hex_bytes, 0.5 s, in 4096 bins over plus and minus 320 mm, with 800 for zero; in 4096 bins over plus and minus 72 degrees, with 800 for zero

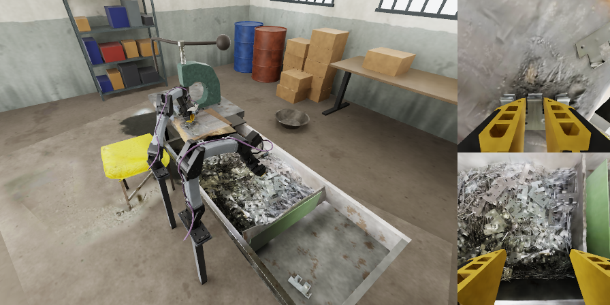R 140 783 854, 40 87 27, 55 0 -83, 92. L -281 855 1461, 38 92 -14, -34 0 -94, 21. Camera 1067, 0 62 78, 100 0 0

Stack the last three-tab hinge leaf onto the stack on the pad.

80080080080080080000C8007FF8057F38017FAA8F
